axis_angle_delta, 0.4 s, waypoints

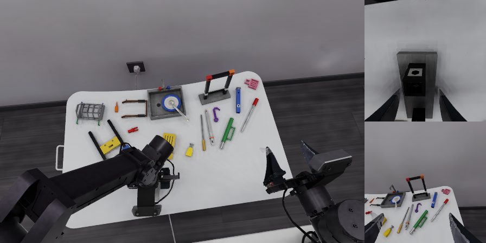R 241 -259 229, 97 13 -18, 10 -98 -19, 88. L 242 73 15, 0 0 -100, 11 99 0, 48. Camera 135 -7 743, 37 -5 -93, -13 -99 0

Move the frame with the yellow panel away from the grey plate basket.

right position: 0.0 0.0 0.0
left position: -0.1 0.0 1.3; rotation: -0.02 0.88 -0.47 0.4
